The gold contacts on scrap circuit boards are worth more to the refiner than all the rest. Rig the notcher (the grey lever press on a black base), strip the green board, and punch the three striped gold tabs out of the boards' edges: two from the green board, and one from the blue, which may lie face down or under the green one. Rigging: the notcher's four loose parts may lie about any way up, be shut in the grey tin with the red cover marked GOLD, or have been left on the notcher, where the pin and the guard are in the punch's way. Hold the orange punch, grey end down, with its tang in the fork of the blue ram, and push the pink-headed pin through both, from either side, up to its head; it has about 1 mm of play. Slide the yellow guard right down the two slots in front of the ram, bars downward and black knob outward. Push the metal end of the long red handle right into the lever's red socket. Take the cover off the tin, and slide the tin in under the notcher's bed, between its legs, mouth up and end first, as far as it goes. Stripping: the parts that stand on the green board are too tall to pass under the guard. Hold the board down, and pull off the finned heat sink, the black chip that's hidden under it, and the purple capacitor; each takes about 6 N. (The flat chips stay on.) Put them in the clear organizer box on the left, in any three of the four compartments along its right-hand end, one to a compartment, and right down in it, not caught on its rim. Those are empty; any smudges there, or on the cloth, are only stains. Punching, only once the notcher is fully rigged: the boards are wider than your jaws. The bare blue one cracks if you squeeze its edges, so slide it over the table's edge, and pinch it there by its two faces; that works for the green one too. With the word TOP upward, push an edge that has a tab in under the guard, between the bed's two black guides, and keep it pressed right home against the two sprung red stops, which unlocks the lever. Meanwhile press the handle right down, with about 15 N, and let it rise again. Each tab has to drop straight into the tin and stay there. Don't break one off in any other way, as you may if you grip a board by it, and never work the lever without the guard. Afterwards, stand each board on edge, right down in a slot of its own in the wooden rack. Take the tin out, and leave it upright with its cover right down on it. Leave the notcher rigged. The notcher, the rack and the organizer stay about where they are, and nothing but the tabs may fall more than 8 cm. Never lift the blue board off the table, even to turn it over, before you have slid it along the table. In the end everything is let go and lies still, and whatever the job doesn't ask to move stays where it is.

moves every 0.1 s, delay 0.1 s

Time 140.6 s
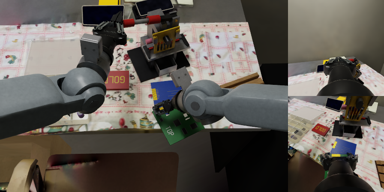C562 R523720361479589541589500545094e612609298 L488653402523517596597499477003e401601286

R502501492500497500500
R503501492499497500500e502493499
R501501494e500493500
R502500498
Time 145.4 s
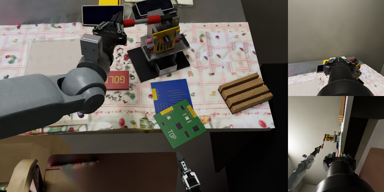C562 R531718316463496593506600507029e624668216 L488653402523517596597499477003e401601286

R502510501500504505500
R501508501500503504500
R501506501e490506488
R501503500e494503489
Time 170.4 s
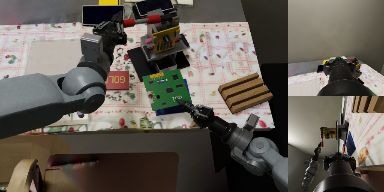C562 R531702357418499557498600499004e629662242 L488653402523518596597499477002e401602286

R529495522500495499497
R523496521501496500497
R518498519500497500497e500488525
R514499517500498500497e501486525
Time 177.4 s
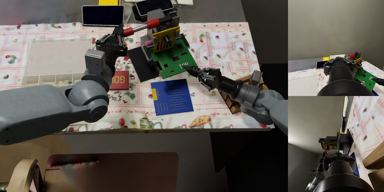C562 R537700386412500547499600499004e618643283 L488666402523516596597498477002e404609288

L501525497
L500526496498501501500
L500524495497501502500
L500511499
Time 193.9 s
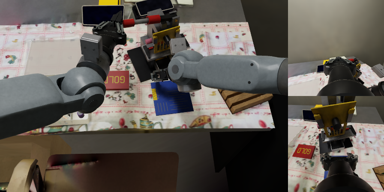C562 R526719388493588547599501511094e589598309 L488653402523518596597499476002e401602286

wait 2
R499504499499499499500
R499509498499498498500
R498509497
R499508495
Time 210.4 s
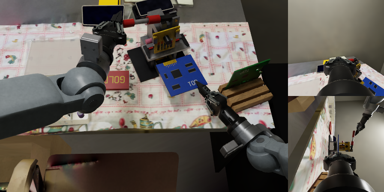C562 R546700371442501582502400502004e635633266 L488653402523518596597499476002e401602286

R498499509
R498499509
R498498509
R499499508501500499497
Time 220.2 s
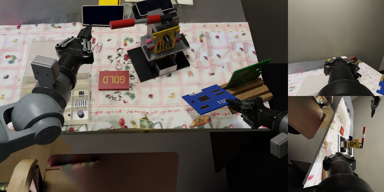C562 R566691348448559562479421557004e648608233 L470642379523517596597499477002e382598260

R522483497484499494497
R527484503485500493497
R526485510485501493497
R525486513484501493497
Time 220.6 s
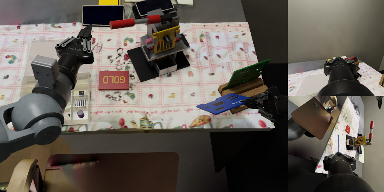C562 R575687345453575546472438573004e648608233 L470642379523517596597499477002e382598260

R527486519484501493497
R529486523485501494497
R529486526485501494497
R530487526484501493497
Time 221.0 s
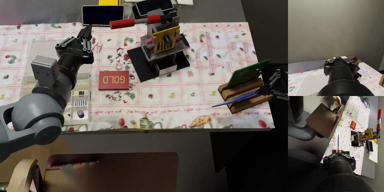C562 R586681351463590522466464587004e645609251 L470642379523517596597499477002e382598260

R518491518491501496497
R518492518491502497497
R522493515487501495497
R514493516492501497497
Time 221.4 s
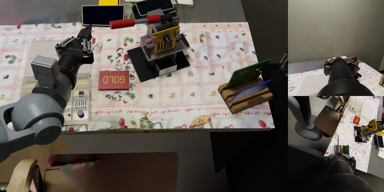C562 R595677358469595505464483592004e638607267 L470642379523517596597499477002e382598260

R518496513492502496497
R519499510490501495497
R518498511493501495497
R515504506497502497497
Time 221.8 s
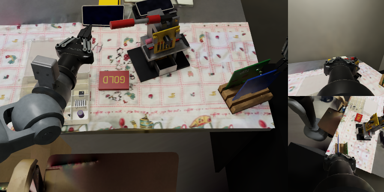C562 R598676363472596494463495593004e629595280 L470642379523517596597499477002e382598260

R510510501
R503511499e496492502
R501510499e494489503
R503508499
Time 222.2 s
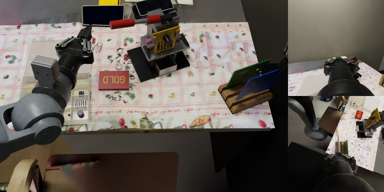C562 R601678364474596492464498593004e625591283 L470642379523517596597499477002e382598260

R502507499
R501508499
R501508499e495493503
R501506498e495492503
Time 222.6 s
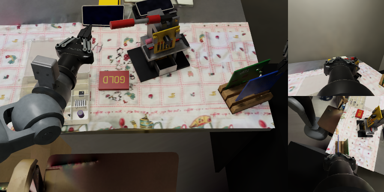C562 R601680364474596492464498593004e624589284 L470642379523517596597499477002e382598260

R503501499
hold
hold
hold
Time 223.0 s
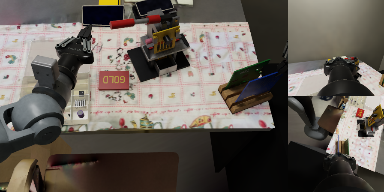C562 R602682364475596492464499593004e623587285 L470642379523517596597499477002e382598260

hold
R500504500500499499497
R500506501
R500507501500499498497
R501508501e492494506
R500508500e491492507
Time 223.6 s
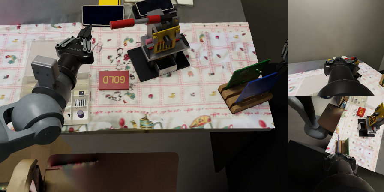C562 R602684365476597492463499593004e622587286 L470642379523517596597499477002e382598260

R503506500499500498497
R503506500
R501507500
R501508499
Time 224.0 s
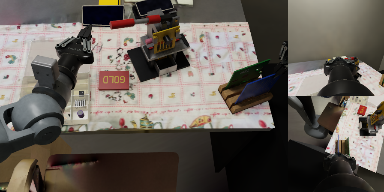C562 R602686365478597491463500593004e620585287 L470642379523517596597499477002e382598260

R501508499
R500508500e494496504
R500507500e493495504
R502506500
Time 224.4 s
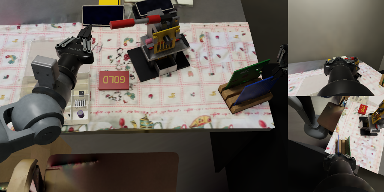C562 R601689365477597491463500593004e619586288 L470642379523517596597499477002e382598260

R502506500
R501507500
R501506500
R500506500
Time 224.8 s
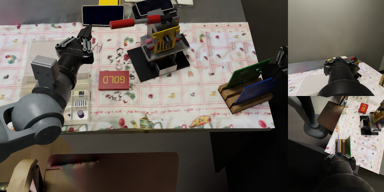C562 R602691365478597491463500593004e618586289 L470642379523517596597499476002e382598260

R500505500
R500505500e496497503
R500505500e495496503
R500500500
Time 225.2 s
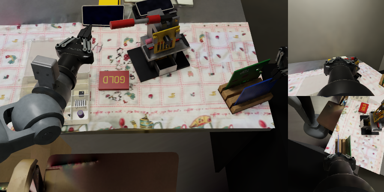C562 R602692365478597491463500593004e617586290 L470642379523517596597499476002e382598260

hold
hold
hold
R500502500500500500525 L500506501498503502540
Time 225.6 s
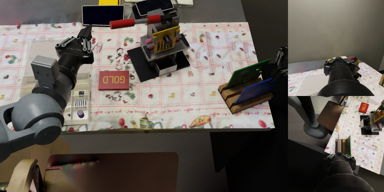C562 R602692365478597491463500593004e616585290 L470642379523517596597499476002e382598260

R500503500500500500525 L501512501496506504540
R501502499500500500520 L497520504495509506540
R501502499500500500506 L497525504494512507540
R504488500 L493527506494512508540
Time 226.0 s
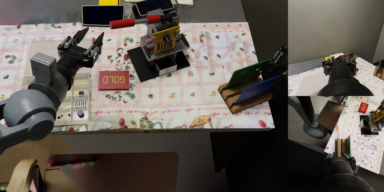C562 R602692366478597492463500593028e616584290 L472649379534525591593504464050e381597258

R507475501 L495526506494513509540
R498471506501506501540 L495527506493513509525
R487475509501512502540 L495527507493512508512
R476488507501515503540e497487497 L496527507494512509500
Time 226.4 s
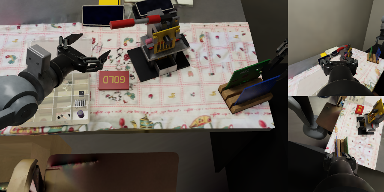C562 R601683367477597493469499595049e617581289 L472661379548539579582510444096e381596258

R470499507501516504530e497488497 L496527506494513509500
R469504504500516503518 L497526506494513508500
R468503504500517503508 L496527507494513509500
R466503504501517503500 L496528507494513509500
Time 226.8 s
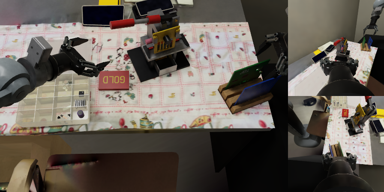C562 R590682372471596502495496600087e616577287 L472672380558552563567513427097e385594264

R466504505501517503500 L496529507493513509500
R466504504501517504500 L496529506493513509500
R467505504501517504500 L496527507494513509500
R466507503500516504500 L496528507494513509500
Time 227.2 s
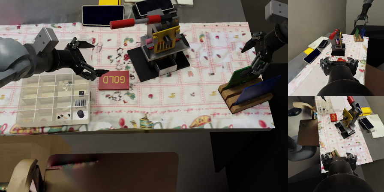C562 R576683376469594513522494597088e616576286 L472684381562565544548513413097e393593275

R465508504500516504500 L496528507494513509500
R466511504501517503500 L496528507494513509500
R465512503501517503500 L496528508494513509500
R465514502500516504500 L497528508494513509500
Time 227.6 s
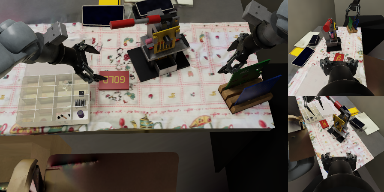C562 R563686380470592524548493587088e616577287 L472695381560576524527508404097e404596287

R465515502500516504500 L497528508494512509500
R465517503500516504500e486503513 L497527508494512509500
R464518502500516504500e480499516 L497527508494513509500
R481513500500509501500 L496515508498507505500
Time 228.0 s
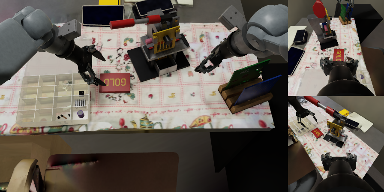C562 R549691384472590534570495572088e613580291 L472707382553585503506500400097e419603298

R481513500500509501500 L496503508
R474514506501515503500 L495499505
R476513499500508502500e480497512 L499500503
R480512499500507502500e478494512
